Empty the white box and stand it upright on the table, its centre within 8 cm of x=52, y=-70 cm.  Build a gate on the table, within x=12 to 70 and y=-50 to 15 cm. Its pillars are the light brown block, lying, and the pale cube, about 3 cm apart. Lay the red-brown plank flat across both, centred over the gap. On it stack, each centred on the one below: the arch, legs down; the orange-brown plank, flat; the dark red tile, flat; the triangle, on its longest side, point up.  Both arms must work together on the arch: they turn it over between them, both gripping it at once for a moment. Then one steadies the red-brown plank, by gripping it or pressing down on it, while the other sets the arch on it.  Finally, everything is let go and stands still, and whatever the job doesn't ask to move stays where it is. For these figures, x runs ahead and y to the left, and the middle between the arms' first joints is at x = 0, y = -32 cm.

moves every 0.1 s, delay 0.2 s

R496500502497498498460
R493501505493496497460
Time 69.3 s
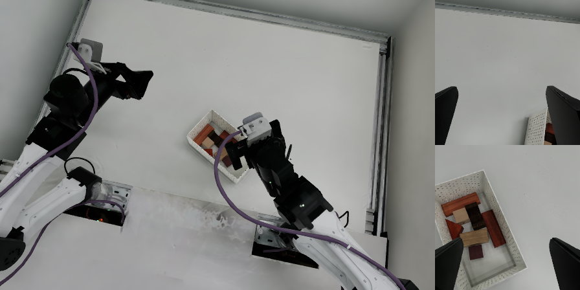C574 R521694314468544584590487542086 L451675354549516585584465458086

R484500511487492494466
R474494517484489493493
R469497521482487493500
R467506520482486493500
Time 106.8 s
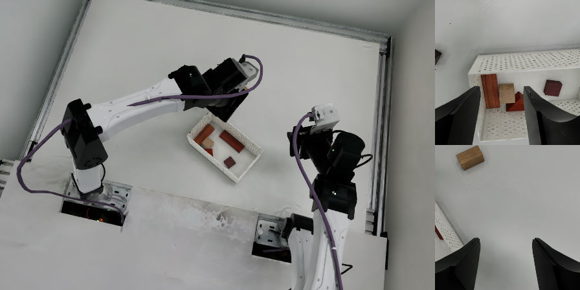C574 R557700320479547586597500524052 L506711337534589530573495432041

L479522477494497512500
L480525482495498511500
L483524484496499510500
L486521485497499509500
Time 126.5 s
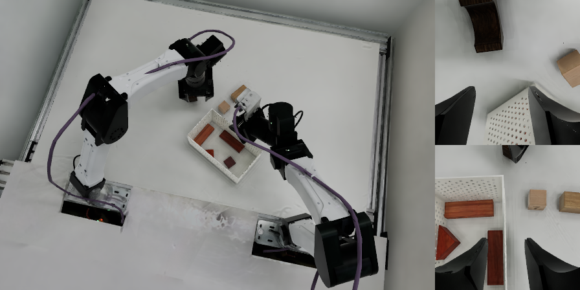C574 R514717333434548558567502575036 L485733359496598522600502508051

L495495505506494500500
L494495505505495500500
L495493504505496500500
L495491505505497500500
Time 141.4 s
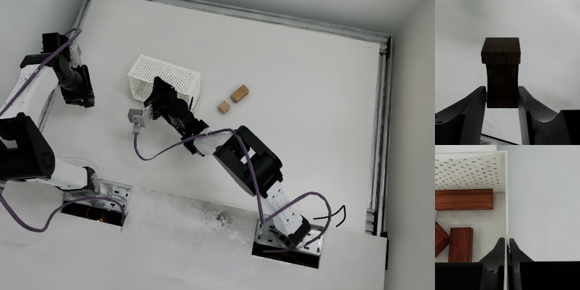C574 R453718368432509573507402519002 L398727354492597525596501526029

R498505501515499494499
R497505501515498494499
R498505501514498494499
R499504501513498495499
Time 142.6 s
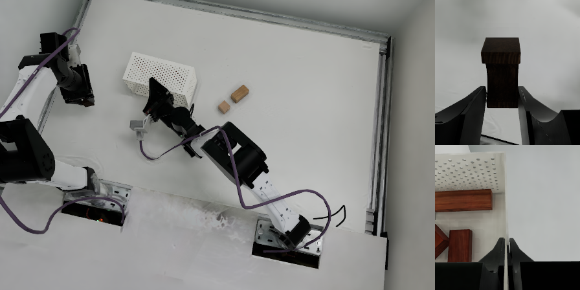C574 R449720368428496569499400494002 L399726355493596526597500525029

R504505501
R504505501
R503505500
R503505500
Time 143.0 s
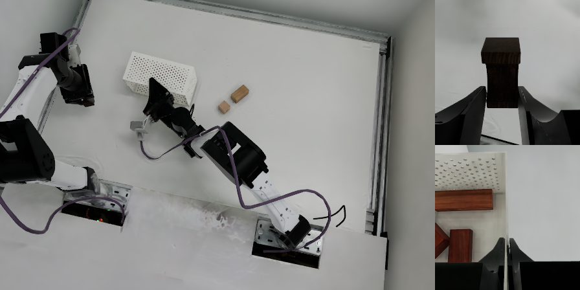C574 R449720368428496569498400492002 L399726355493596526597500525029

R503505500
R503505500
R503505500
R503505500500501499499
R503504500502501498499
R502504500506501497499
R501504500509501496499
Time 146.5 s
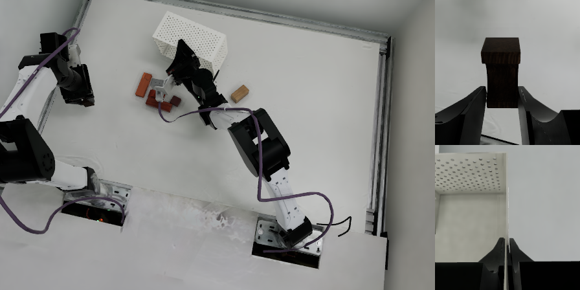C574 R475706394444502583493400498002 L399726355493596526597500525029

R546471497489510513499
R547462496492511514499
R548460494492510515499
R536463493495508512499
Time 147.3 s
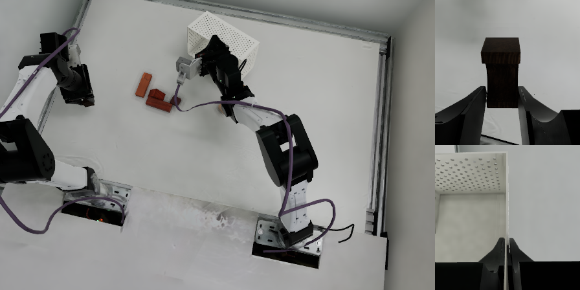C574 R501704395459518590510403524002 L399726355493596526597500525029

R536471490495506513499
R534472488495506513499
R538475486493506514499
R531477487495505512499
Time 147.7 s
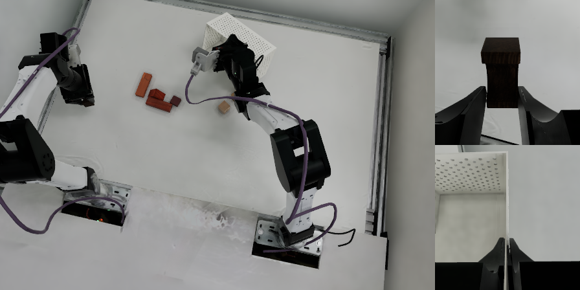C574 R513702395466523591519407531002 L399726355493596526597500525029

R532477487495505513499
R532480486494505514499
R536482485493505516499
R527482486495504513499
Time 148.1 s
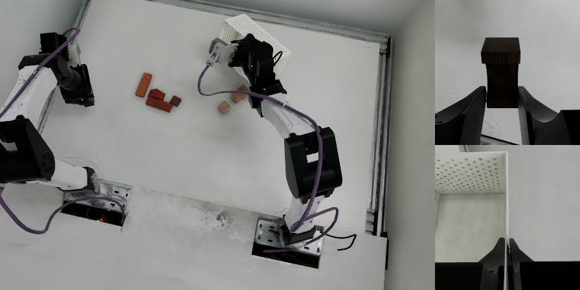C574 R526700395472528592530412536002 L399726355493596526597500525029

R527482486496504513499
R525484486496504514499
R531485485495504516499
R523482487497503513499
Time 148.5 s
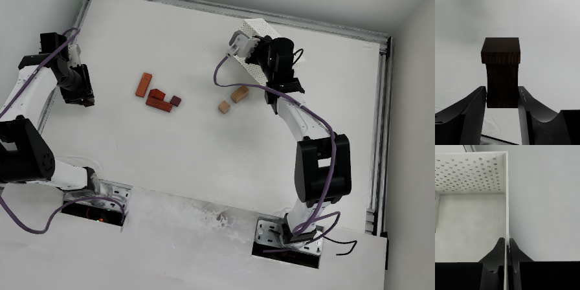C574 R539700393477534591542419541002 L399726355493596526597500525029

R527482487497504514499
R526483487497504514499
R530484487497505516499
R522480490499503513499
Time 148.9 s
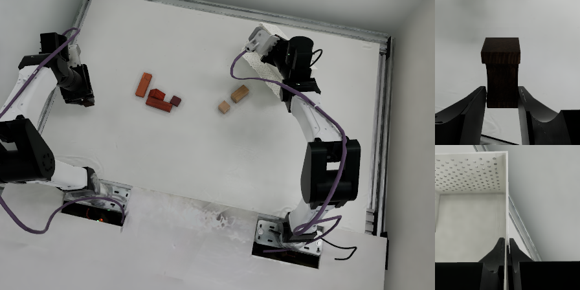C574 R551703390479540589554429545002 L399726355493596526597500525029

R524479491500504514499
R522479491501503515499
R527479492500504517499
R519476494502503513499
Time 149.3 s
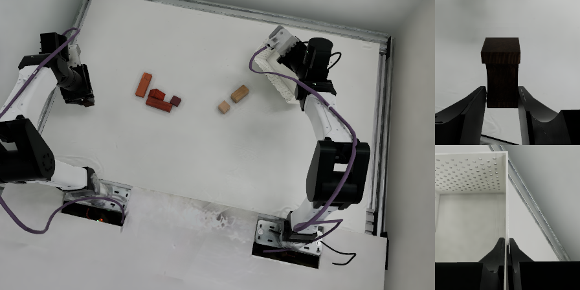C574 R562707388482545587564438545002 L399726355493596526597500525029

R521478495502504513499
R519482497502503514499
R524486496500504517499
R517485499501502514499
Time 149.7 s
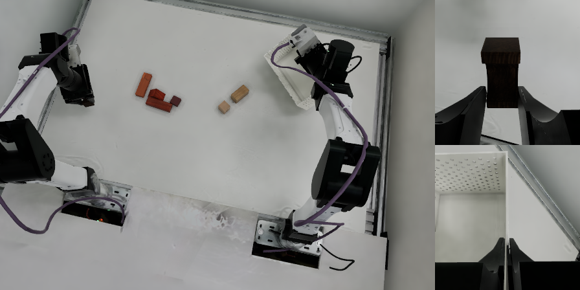C574 R573709385484548586574448542002 L399726355493596526597500525029

R521492499500503515499
R519502499498503516499
R521507498497503518499
R526510497497505519499
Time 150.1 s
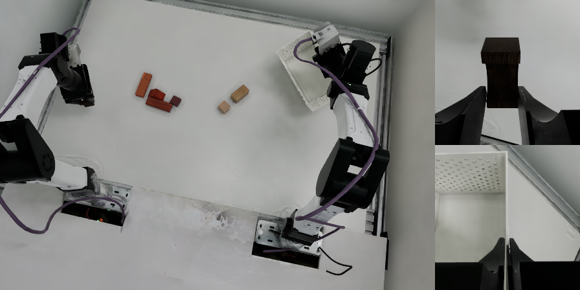C574 R584709383484547587583460538002 L399726355493596526597500525029

R528509496497505520499
R522506498498504519499
R520507499499504520499
R519509499499504520499
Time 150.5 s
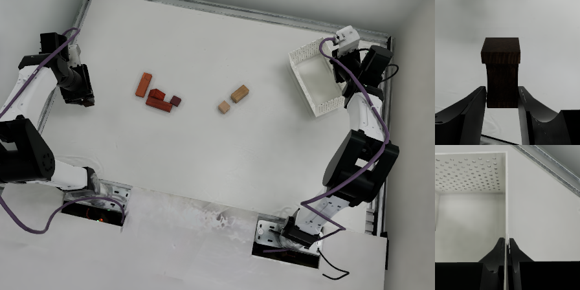C574 R597716381485551585592476531002 L399726355493596526597500525029

R517509500499503520499
R509503501501501516499
R503501502501500514499
R498499502502499512499
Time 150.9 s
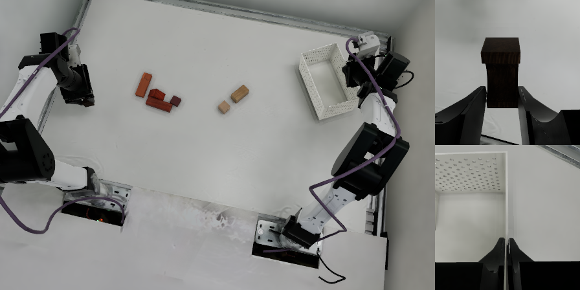C574 R607723379484552584597491524002 L399726355493596526597500525029

R498499504503499511499
R497498504503499509499
R496497504503498506499
R494496506504498504499
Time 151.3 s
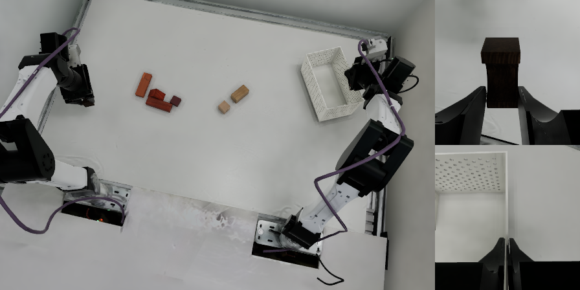C574 R609727379482552584598499522002 L399726355493596526597500525029

R493498506504497502499
R493498506504497502499
R493500505503498502499
R493503504503498502499
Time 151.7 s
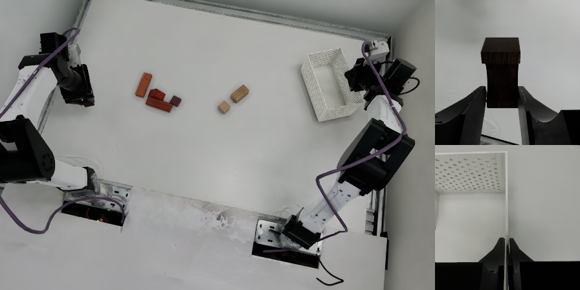C574 R609728379481550584598502522002 L399726355493596526597500525029

R493505503502498502499
R493505502502498502499
R492505501
R492505500
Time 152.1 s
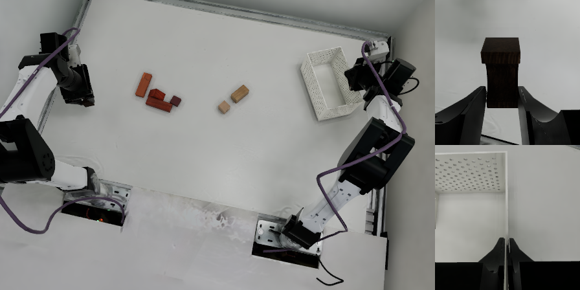C574 R609728380480549585598502522002 L399726355493596526597500525029

R492505499
R492505499
R492505499
R492505499
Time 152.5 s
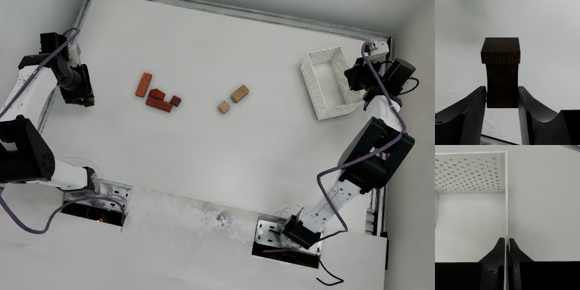C574 R609728380480548585597501522002 L399726355493596526597500525029

R493504498
R494504498
R495504498
R496503498
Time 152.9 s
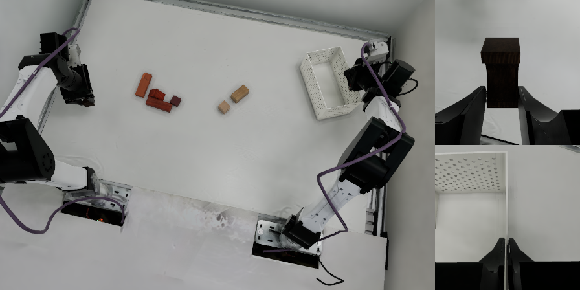C574 R609729380480547586597502522002 L399726355493596526597500525029

R497503497
R498503497
R498503497
R498503497
R498503497
R498503497
R498503498
R498503498
R498502498
R498502498
R499502498
R499502498
R499502498
R499502498
R499502498
R499501498
R500501499499500500539 L504501504502501500490
R500501499499500500539 L508502509505503499490
R501498501501500499531 L520503519511506498490
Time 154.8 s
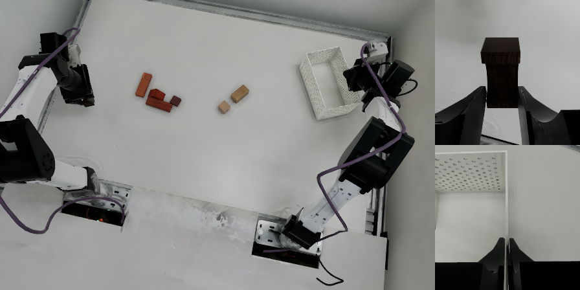C574 R608730379478548585597504523009 L399726355493596526597500525029

R505492506504501497500 L529503527516509496490
R505492506504501497500 L529500525515509496490
R505482506504501497500 L533494530518510495490
R505472506504501497500 L536489533521510494490
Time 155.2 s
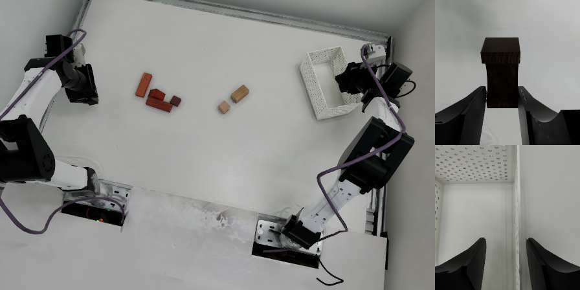C574 R607731378477550583597506523040 L403730358496595532598497520029

R505470506503501497500 L534489529520510494490
R505455506503501497500 L536486527520510494490
R506440507504501496500 L534483526520510493490
R507425509506501495500 L537482526521510493490
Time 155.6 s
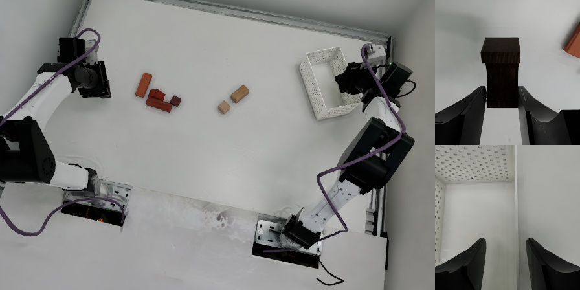C574 R606731377476552582597508523040 L411730364503590544599492511029

R507429510508501494500 L531483521518509494490
R502429507506500497500 L531481520518509494490
R496435502504500500500 L533479520518509493490
R492433500501500503500 L537477519519510492490
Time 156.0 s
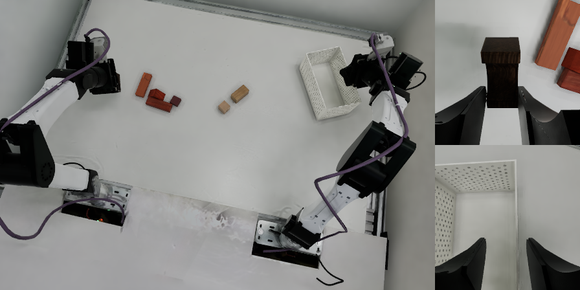C574 R607718378477551583597507523040 L419730369510583554599487502029

R491437499502499502500 L534478517517509493490
R483436497502499505500 L532477515517509493490
R474438493501498507500 L531476514517509493490
R466438491500497510500 L533476512517510492490
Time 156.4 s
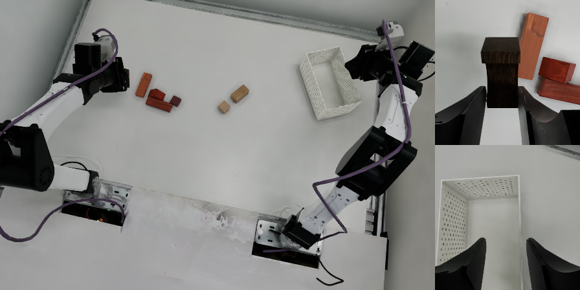C574 R606708377475553581597511522040 L427728372518577562598483493029

R469442494501497508500 L530476511515508493490
R467441493502497509540 L530475511515508492490
R466442490501497509540 L531474510516509492490
R463441488500497511535 L533473508516510492490
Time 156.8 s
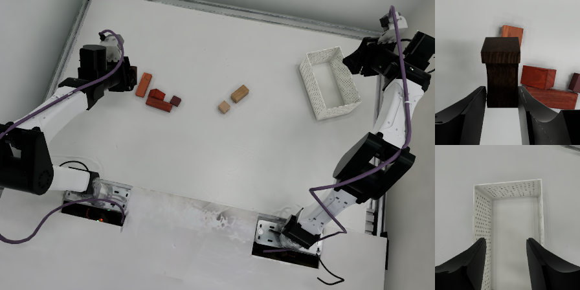C574 R600699375470555578595520523046 L432727373524571566597481486029

R467444491502497509508 L529474507515509493490
R462450488501497510505 L532471506516510492490
R457457485500497512500 L535469504517511491490
R452460482499497514500 L540467502519512490490
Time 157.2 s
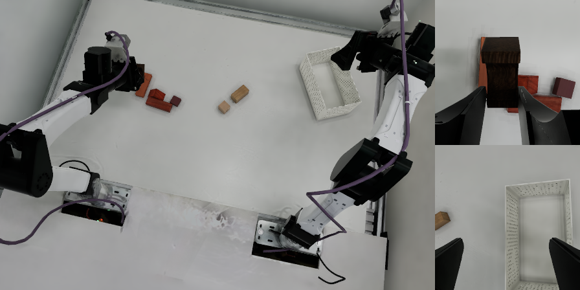C574 R591690372463555575592531523086 L439724374532564570595478477029

R459463486500497512500 L536468503517511490490
R458471484499497513500 L536466501518511490490
R456479482497497514500 L536463500518511489490
R451485480496497516500 L540462496519513489490
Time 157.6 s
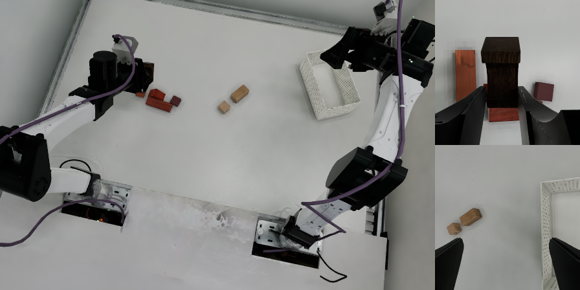C574 R580684368456554572588541523086 L446722373540556572591476468029

R459484484498498513500 L534464497517511490490
R459480485499498513500 L533463496517511489490
R460478487500498514500 L533462493517512489490
R455479486500497515500 L537460489519513488490
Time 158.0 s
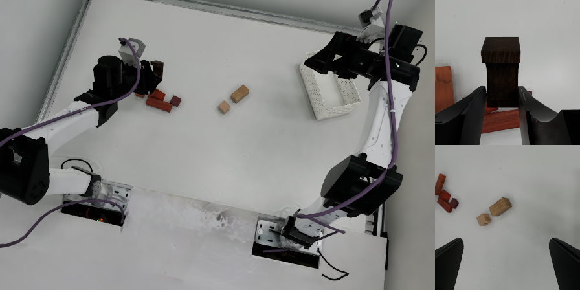C574 R567685361448553566581556519086 L455718372551546573586474457029

R463479490502497512500 L532462491517512489490
R462478491502497512500 L531461489517512488490
R461477490502498513500 L531459487517512488490
R455479487501497515500 L535457481518514487490
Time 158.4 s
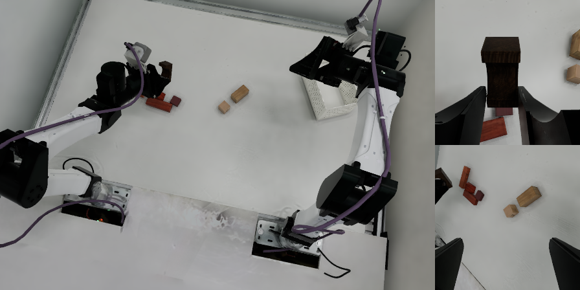C574 R557685357441551562574566516086 L462714369559537572581473447029

R463478490502497513500 L530460484516512489490
R464477491503497513500 L528459483517512488490
R463478491502498514500 L526458481517512488490
R456481487500498515500 L529458474518514487490
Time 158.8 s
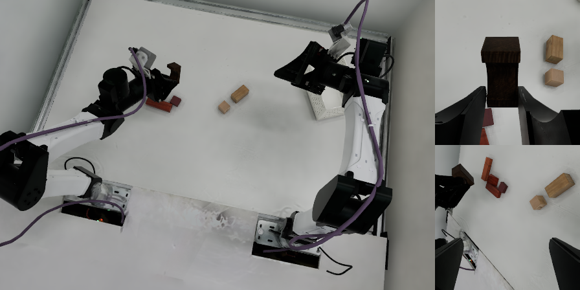C574 R545684352433547558564576513086 L469709365569525568573473437029

R463478491502497513500 L524460478516512488490
R464476492503498513500 L523458477516512487490
R464476491503498514500 L522458475516512487490
R457480487501498516500 L524457468517514486490
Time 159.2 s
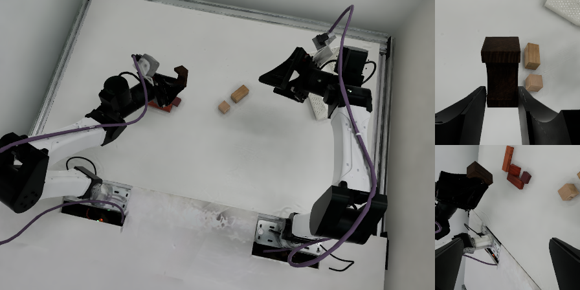C574 R534684347427543554555583508086 L475705360576515564565474429029

R464478490503497513500 L520460473515512488490
R465476492503498514500 L518459471516512487490
R464475492503498515500 L516458469516512487490
R457478487501498517500 L517458463517514486490
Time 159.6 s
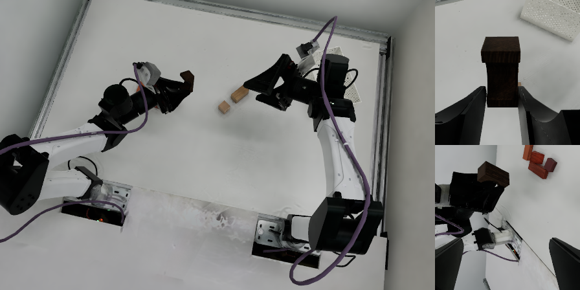C574 R523684343422537551544590503086 L480700353582504557556476421029

R465477491502498513500 L514461469515512488490
R466474492503499514500 L512460468515512487490
R468474494503500514500 L510461466515512487490
R465478491502500515500 L510462461515512487490
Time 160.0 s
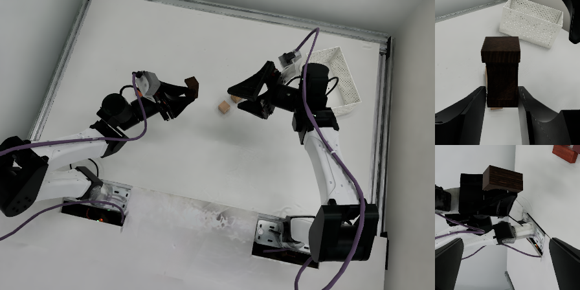C574 R511684338416529546531595497086 L484694345587492548546480413029

R468478493503501513500 L508464464514511487490
R476475498504502512500 L506465468513510488490
R482474501506503511500 L503468472512509488490
R486474502506503510500 L502470474511508489490
